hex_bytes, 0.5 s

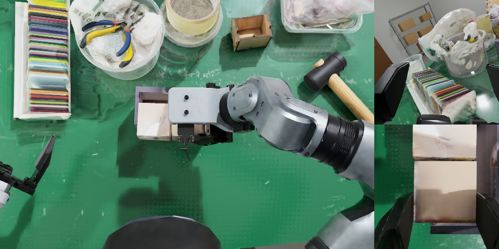R 22 674 128, -49 87 0, 2 1 100, 51. L -226 617 106, 50 -9 86, 80 43 -42, 81. Camera 746, 2 98 18, 100 -2 0

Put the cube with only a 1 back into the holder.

7FB8038097EF81D81430C800800800800800800015
